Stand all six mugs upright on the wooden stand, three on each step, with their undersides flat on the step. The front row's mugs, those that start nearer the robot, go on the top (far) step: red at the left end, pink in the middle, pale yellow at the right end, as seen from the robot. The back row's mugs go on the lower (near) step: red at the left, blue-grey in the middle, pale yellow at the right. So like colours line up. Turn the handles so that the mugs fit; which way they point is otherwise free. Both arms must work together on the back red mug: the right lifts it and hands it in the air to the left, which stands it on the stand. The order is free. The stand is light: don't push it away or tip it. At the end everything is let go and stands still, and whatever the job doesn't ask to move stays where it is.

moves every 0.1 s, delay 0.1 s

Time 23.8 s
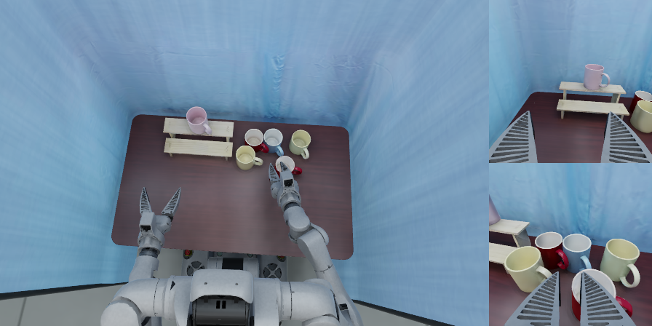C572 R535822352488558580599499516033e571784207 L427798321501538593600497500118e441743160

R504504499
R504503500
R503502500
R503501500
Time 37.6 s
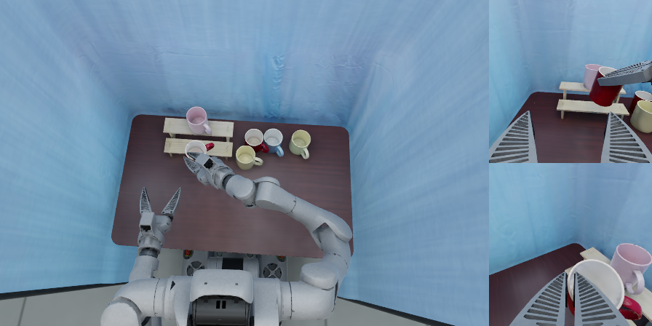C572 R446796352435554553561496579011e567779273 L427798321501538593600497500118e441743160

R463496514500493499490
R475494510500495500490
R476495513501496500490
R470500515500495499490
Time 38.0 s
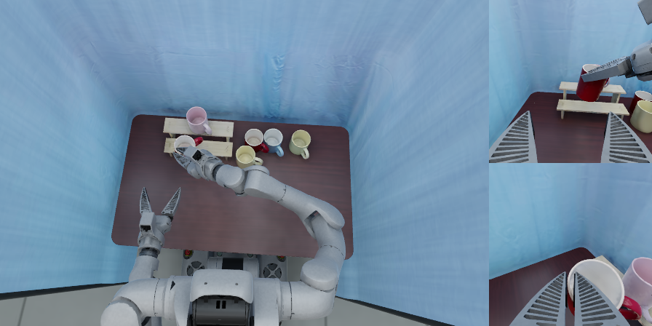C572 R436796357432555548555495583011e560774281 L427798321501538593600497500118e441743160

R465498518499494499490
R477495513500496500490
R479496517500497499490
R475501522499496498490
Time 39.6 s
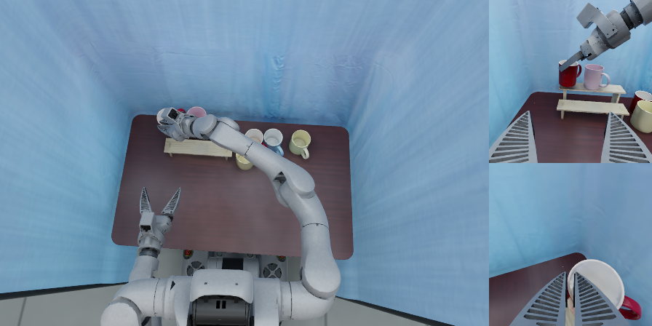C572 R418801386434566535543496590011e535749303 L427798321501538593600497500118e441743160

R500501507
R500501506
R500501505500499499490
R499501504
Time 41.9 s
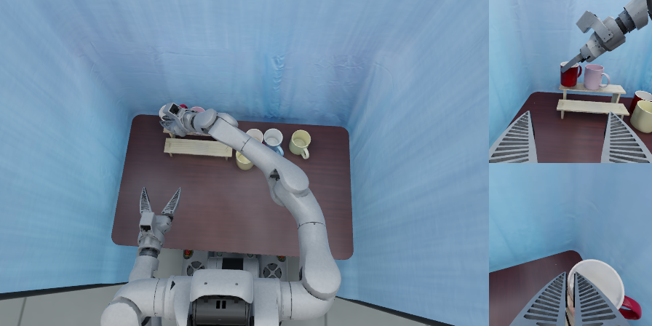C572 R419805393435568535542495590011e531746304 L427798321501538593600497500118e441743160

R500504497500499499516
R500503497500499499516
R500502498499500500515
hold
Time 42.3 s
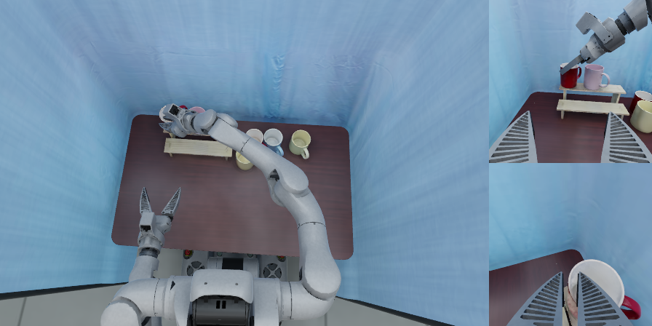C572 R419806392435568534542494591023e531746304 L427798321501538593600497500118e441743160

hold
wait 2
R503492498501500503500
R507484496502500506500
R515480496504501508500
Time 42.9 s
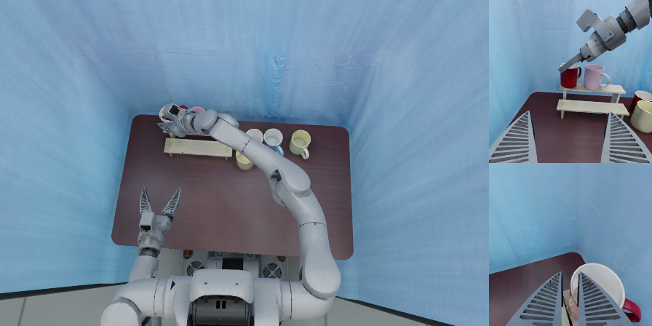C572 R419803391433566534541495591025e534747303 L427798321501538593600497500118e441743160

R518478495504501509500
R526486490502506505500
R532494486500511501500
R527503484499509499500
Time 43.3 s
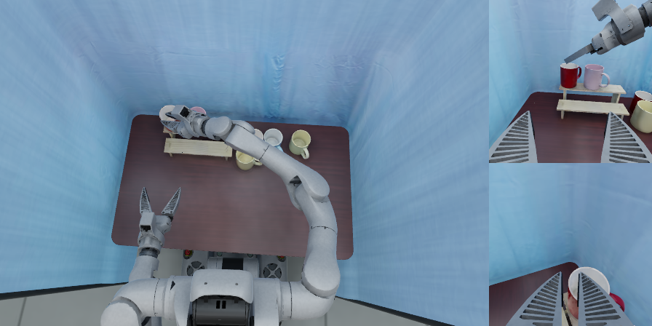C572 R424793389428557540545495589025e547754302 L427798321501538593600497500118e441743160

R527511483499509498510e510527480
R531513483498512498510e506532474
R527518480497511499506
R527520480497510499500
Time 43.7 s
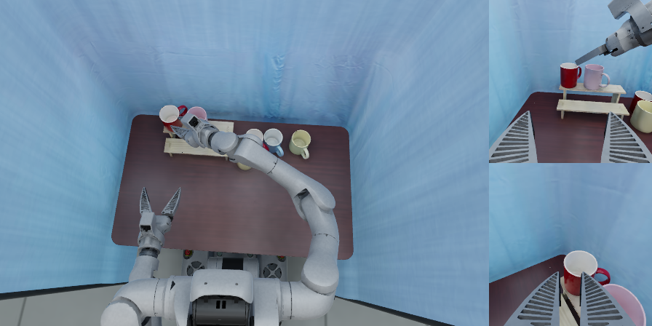C572 R436793383437558551560495580033e552765293 L427798321501538593600497500118e441743160

R531519481498511498500
R531519481498511498500
R530520481497511499500
R531521482497510499500e514516477
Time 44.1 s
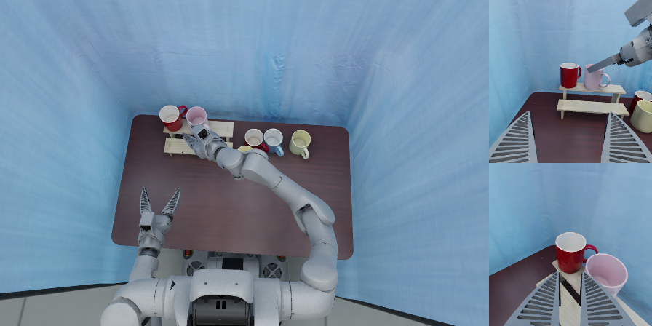C572 R448798378446560560572496569033e553774283 L427798321501538593600497500118e441743160

R530521481497509499500e518513479
R535519488499510498500
R534518488498510499500
R532519486498509499500
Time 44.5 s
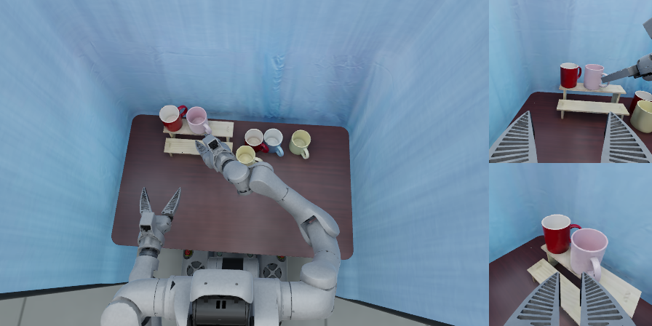C572 R461805372455562565581497559033e557780274 L427798321501538593600497500118e441743160

R533520487498508499500
R533520487497507499500
R534519488497507499500
R533519488498506499500
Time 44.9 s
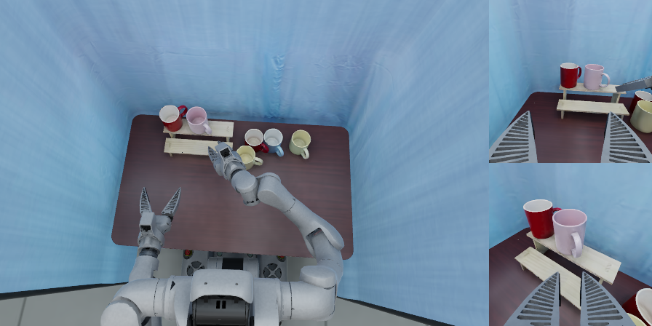C572 R472810368462564567586497551033e561784266 L427798321501538593600497500118e441743160

R533520489498505499500
R532518491498505499500
R522512494499504499500
R517510494499503499500
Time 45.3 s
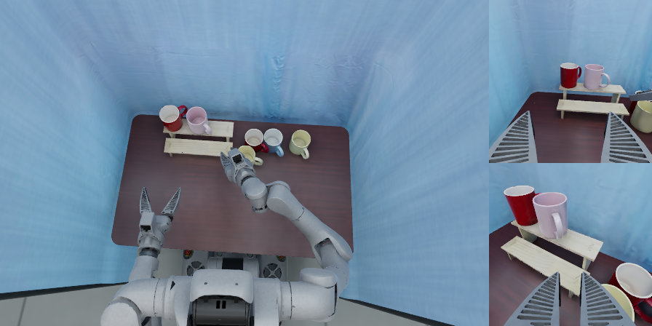C572 R484816364468566568589498545033e568785258 L427798321501538593600497500118e441743160

R518509497
R517509497499502499500
R514507497
R511506497499501499500
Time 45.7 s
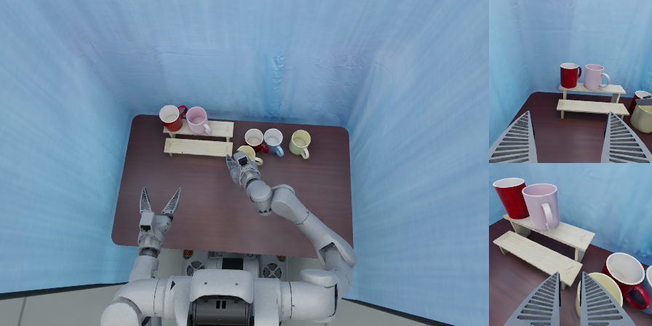C572 R491820362470567568591498542033e571785254 L427798321501538593600497500118e441743160

R508505497e500502493
R506504497499501500500e498503493
R505505496
R505504497
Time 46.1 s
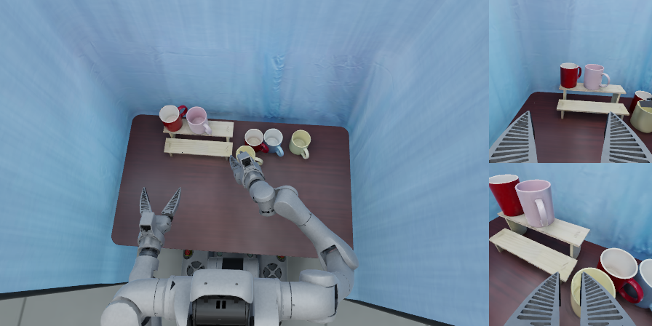C572 R494821362471568568591498541033e572786252 L427798321501538593600497500118e441743160

R506504498500501499500
R506503499
R505502499
R504501500
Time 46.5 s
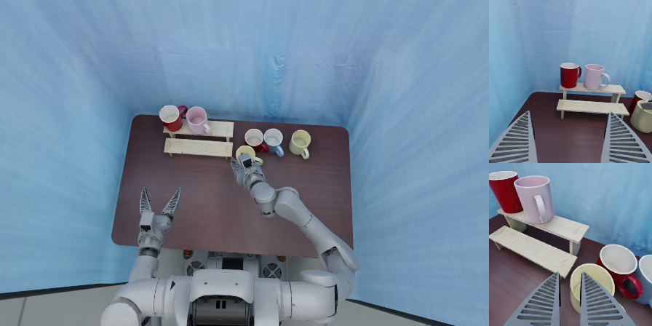C572 R495822361471568567591498541033e573786250 L427798321501538593600497500118e441743160

R503500500
R502500501
R502500501
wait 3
R499508503
R498515507
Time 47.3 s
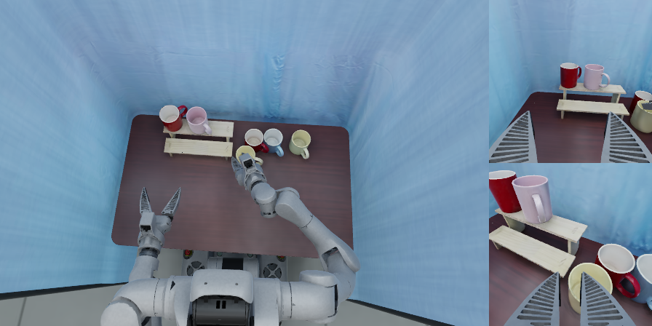C572 R496823361472568568592498540033e573786250 L427798321501538593600497500118e441743160

R495521507
R496519508
R497510506
R497507505e492503499
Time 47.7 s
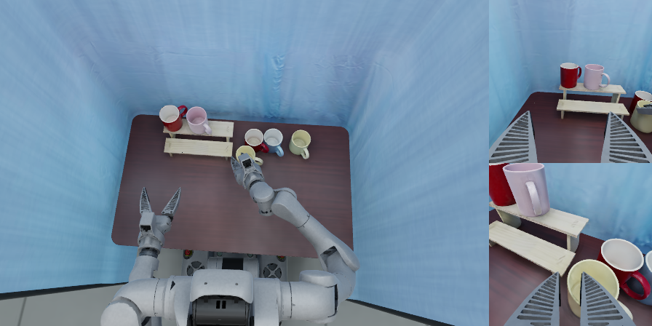C572 R495830363472568568592498540033e573786249 L427798321501538593600497500118e441743160

R497508506e491504499
R496509501
R497507499
R497505499
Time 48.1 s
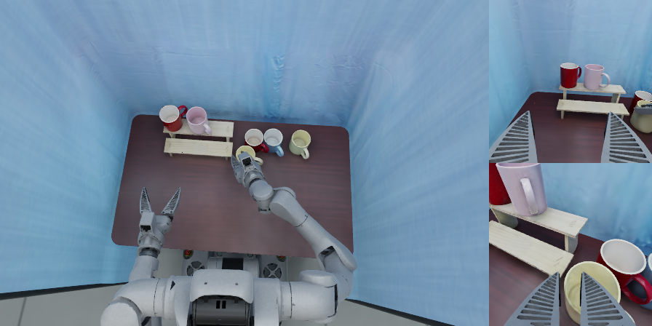C572 R495832366473568568592497539033e571787249 L427798321501538593600497500118e441743160

R497503499499500501476
R497502499499500501476
R497501499499500500489
R498501499
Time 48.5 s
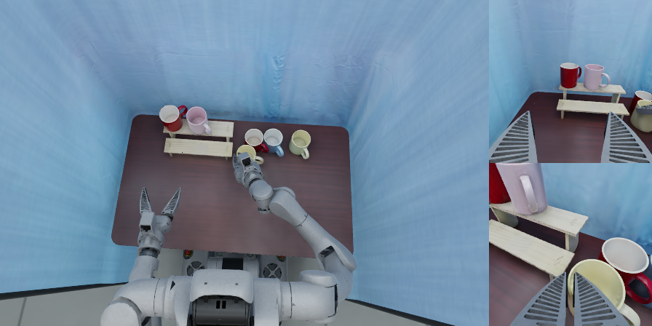C572 R494833366473568568592498539010e571787249 L427798321501538593600497500118e441743160

R498501498
R499501499
R499501499500499500490
R499501499500499500490
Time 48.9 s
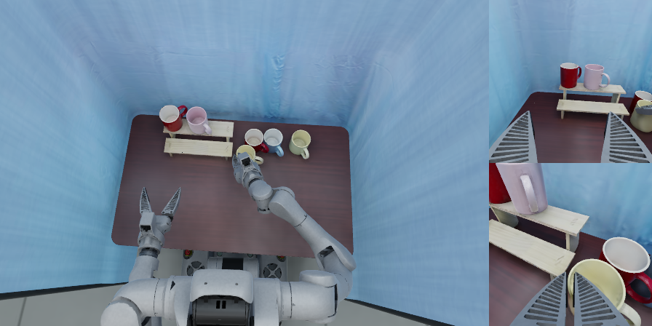C572 R494833366473568568592498539010e570787249 L427798321501538593600497500118e441743160

R499501499500500500491
hold
hold
R500497499
R499494498
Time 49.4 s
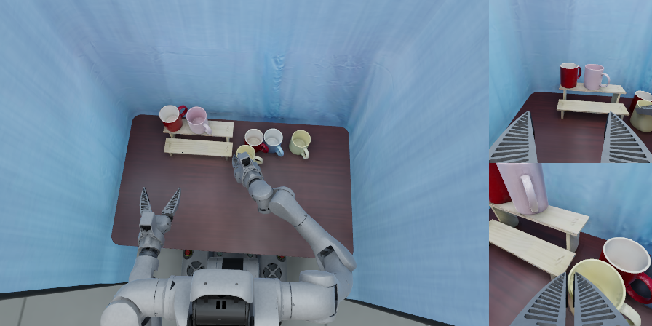C572 R494833366472568568592498539010e571787249 L427798321501538593600497500118e441743160

R499490498
R499487499
R500490502
R500494502
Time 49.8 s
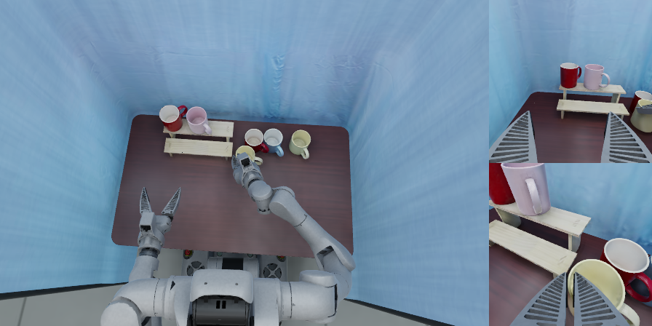C572 R493831364472569567592498540010e570787250 L427798321501538593600497500118e441743160

R501496503
R502496503
R502496503
R501496503
R501497502
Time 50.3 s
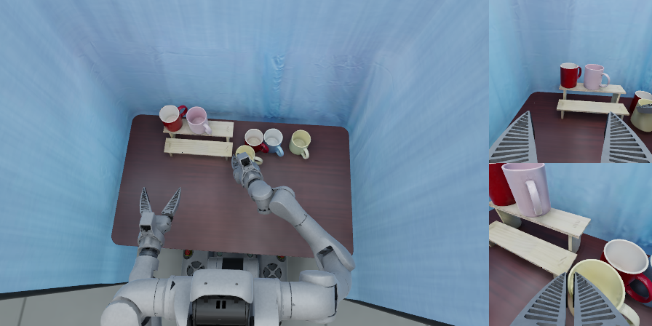C572 R493830364472569567592498540010e570787250 L427798321501538593600497500118e441743160

R500497501
R500498501
hold
hold
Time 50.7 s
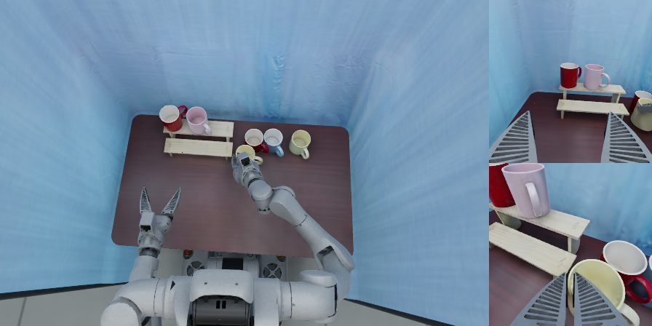C572 R493830365473568568592498539010e569787250 L427798321501538593600497500118e441743160

hold
R502489497
R503479493
R501465490501497500491
R498458487501495501491
R492453499502491500491
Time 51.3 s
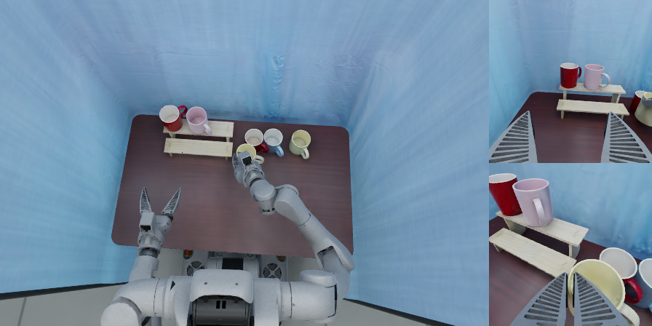C572 R494819362471568567591499541010e569786253 L427798321501538593600497500118e441743160

R484451510503488500491
R483460523503486499491e516472553
R482473528502485499491e524464554
R492482527501490498491
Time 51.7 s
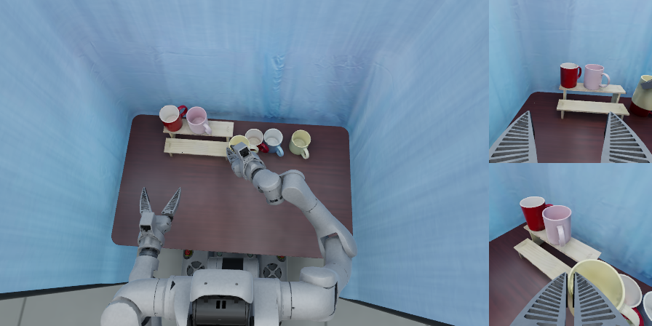C572 R486804364458567561582498558010e571780266 L427798321501538593600497500118e441743160

R493486531502490498491
R485492530501485498491e520460538
R493492522501490499491e521465528
R499488529503493499491
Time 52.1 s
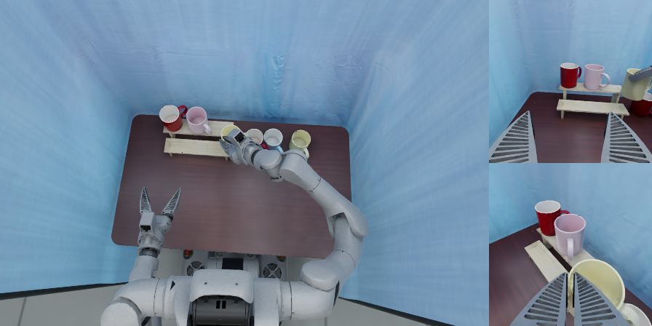C572 R480801373449568552570497572010e578768281 L427798321501538593600497500118e441743160

R492496525501490499491
R490496523501490499491
R497492518502495500491
R496496513501496500491e504484510
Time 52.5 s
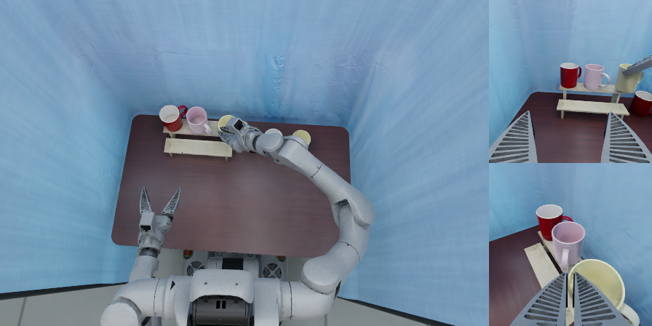C572 R478800381444568546560495580009e580759288 L427798321501538593600497500118e441743160

R495501511501495500491e502485510
R496497515502495500491
R497497513502496500491
R496499508501497500491
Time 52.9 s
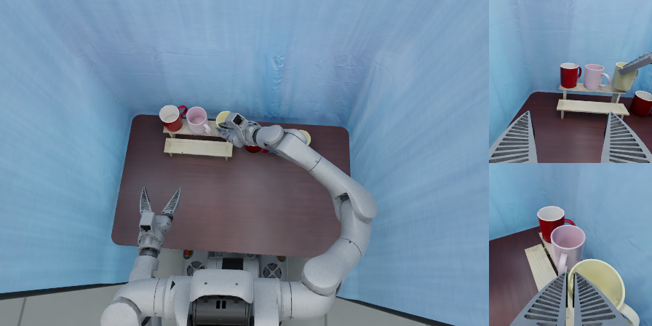C572 R476801384441568543554495584009e581754291 L427798321501538593600497500118e441743160

R495499507501497500491
R495500506500497500491
R496499506500497500491
R496499506
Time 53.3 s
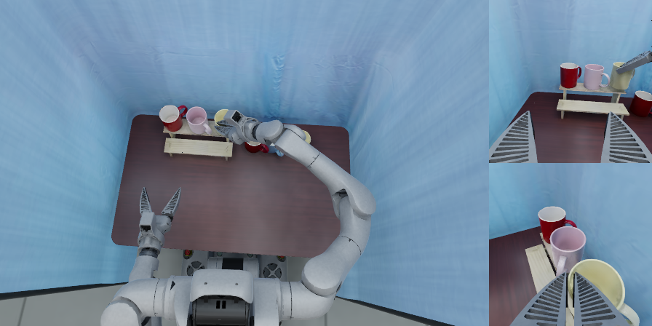C572 R475801386440569540551495586009e580753293 L427798321501538593600497500118e441743160

R497500505501498500491
R498500503
R499499502
hold
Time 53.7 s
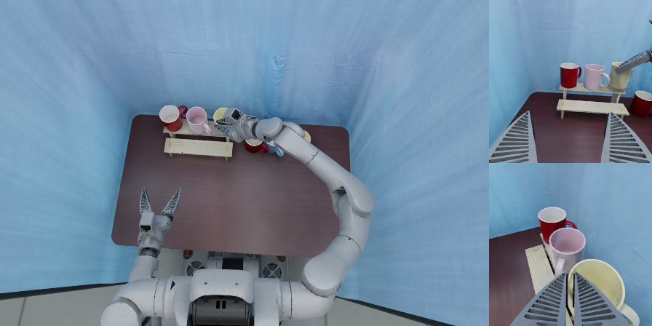C572 R474801387439569539549494587009e579752294 L427798321501538593600497500118e441743160

hold
hold
hold
hold
R500504501
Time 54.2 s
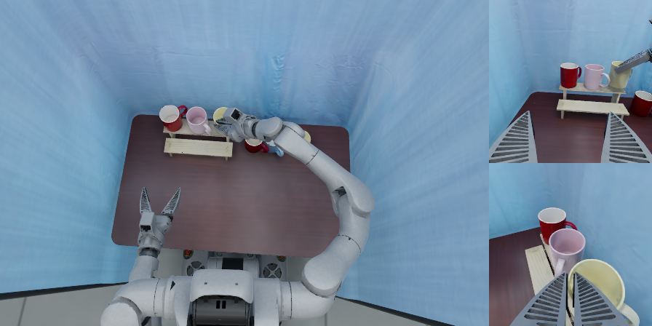C572 R473801388439569539549494587009e579752294 L427798321501538593600497500118e441743160

R499508502
R499511502
R499511501
R499510499
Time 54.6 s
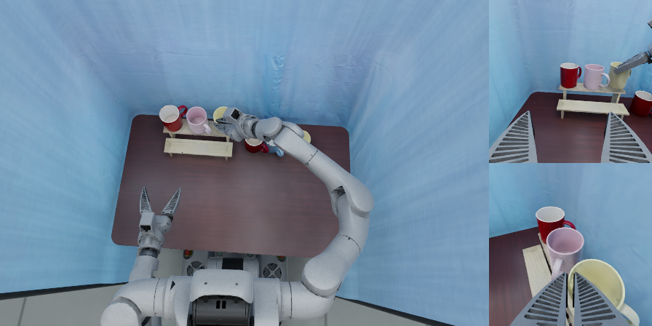C572 R473803389439568540549493587009e578752294 L427798321501538593600497500118e441743160

R499508498
R500506497
R500505497
R500504498499500500518
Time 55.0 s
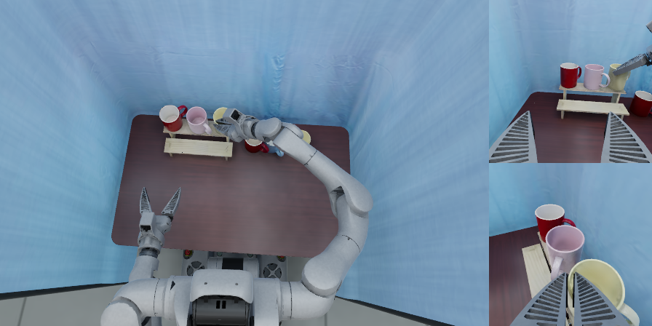C572 R473805389439568540549493587009e578753294 L427798321501538593600497500118e441743160

R501503498499500500518
R500503498500500500515
R501503498
R502503499
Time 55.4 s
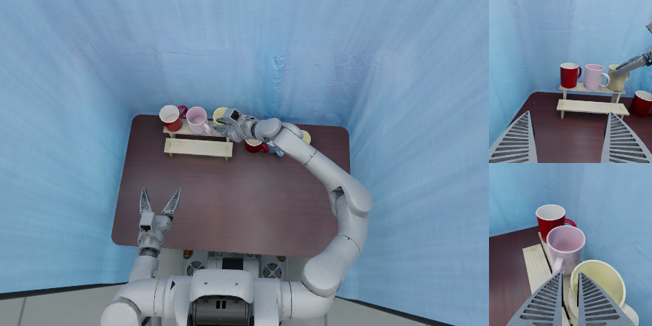C572 R473805389438568539549494587024e578753294 L427798321501538593600497500118e441743160

R502502500
hold
R504492498501500503500
R508483496503500506500
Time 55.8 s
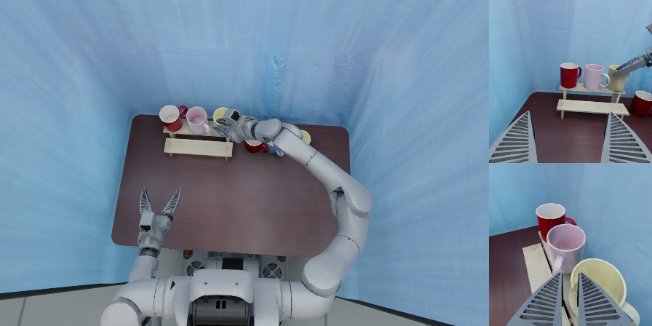C572 R473805389438568540549494587024e578753294 L427798321501538593600497500118e441743160

R512475493504500508500
R513473490505500509500
R513481493502508505500
R513492495499516501500
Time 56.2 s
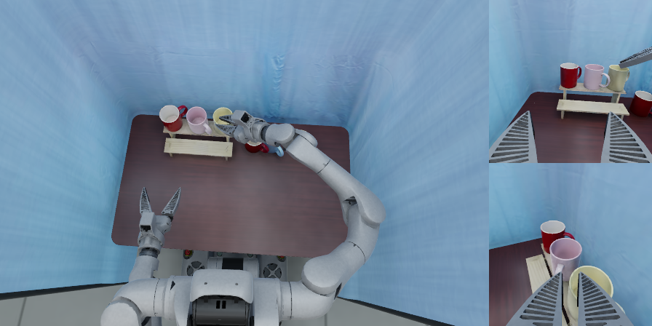C572 R477794387433558546552493585024e587755287 L427798321501538593600497500118e441743160

R511500493497517499500e492521489
R510504493497517499500e485525490
R508509490497517500500
R508508491498517501500
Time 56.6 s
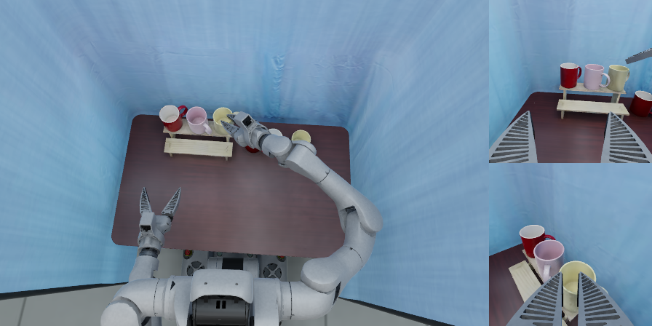C572 R484791388447559561572494569024e585761282 L427798321501538593600497500118e441743160

R511508492498517501500
R513509493499517502500
R517510494500517502500
R519512494500517503500
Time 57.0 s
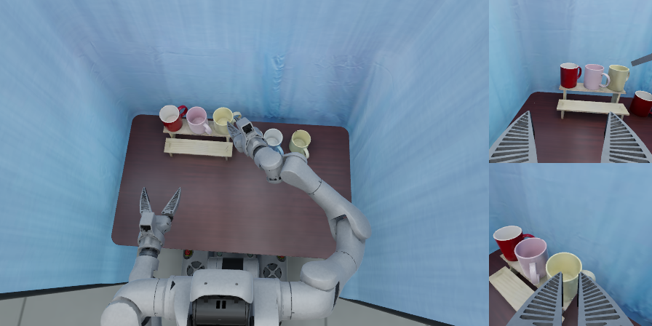C572 R490793387462558571586494551024e579770278 L427798321501538593600497500118e441743160

R524514495501516503500
R527517495502516503500
R521513497502511502500e491519472
R520515496501508502500e492517472
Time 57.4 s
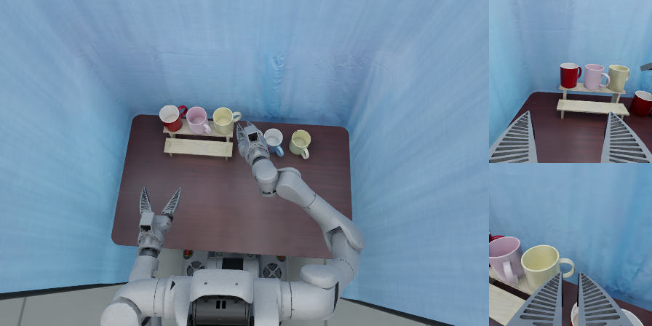C572 R502798386480555581596496527024e576778266 L427798321501538593600497500118e441743160

R524520495501509502500
R528523495501510502500
R518514497500506501500
R520513498500505501500e491510480
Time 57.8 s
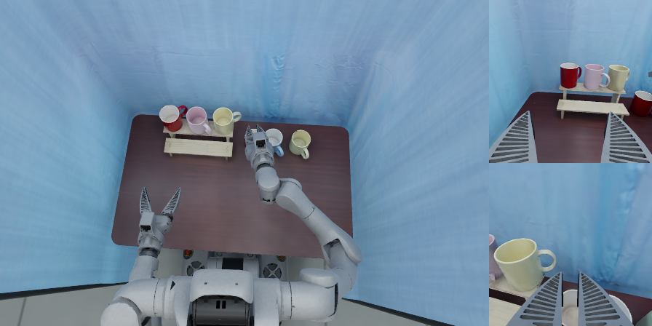C572 R511804385489553584599497515024e575783256 L427798321501538593600497500118e441743160

R528515500500507501500e489511476
R526527493498507501500
R515518496498504501500
R518516498497505501500e488507488
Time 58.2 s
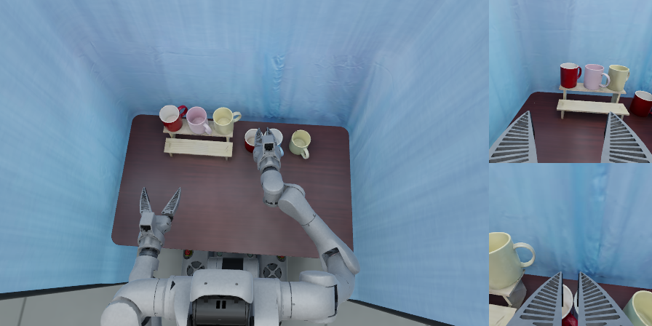C572 R521809385496552585600498506024e573786249 L427798321501538593600497500118e441743160

R526517500496506500500e483508489
R524523496495506501500
R516517496496504501500
R514514497496504500500e483505497
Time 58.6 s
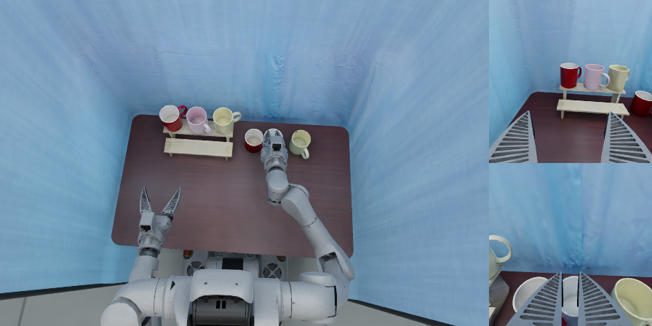C572 R531816385503556583600498497024e568788246 L427798321501538593600497500118e441743160

R514512498495504501500e477506499
R509513497494503501500
R506510498495502501500
R506506499497501501500
